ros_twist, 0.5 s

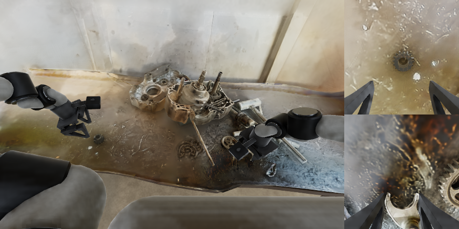R 387 -217 14, 0 1 -100, 87 50 0, 40. L 452 365 79, 8 -28 -96, -97 -24 -1, 67. Base. Camera 62 58 550, 70 0 -72, 1 -100 0

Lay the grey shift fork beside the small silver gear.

right_twist: {linear: {x: -0.005, y: 0.013, z: 0.090}, angular: {x: 0.07, y: 0.03, z: -0.01}}
right_gripper: {position: 0.000}
left_twist: {linear: {x: -0.014, y: -0.072, z: 0.022}, angular: {x: -0.32, y: -0.10, z: -0.10}}
left_gripper: {position: 0.067}
cmd_vel: {linear: {x: 0.000, y: 0.000}, angular: {z: 0.000}}
